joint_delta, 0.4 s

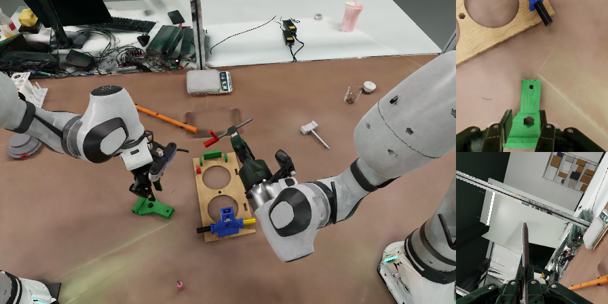R joints 63 9 16 -149 -119 92 -135, 322 -63 271, 95 28 13, 23 -34 -91, 7. L joints -30 3 -19 -147 -19 145 82, 266 178 91, -20 -10 -97, -90 41 14, 37. Camera -202 3 857, 62 -6 -79, -10 -99 0

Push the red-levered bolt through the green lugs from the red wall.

R478546473537410530469493 L563582529667411281575499
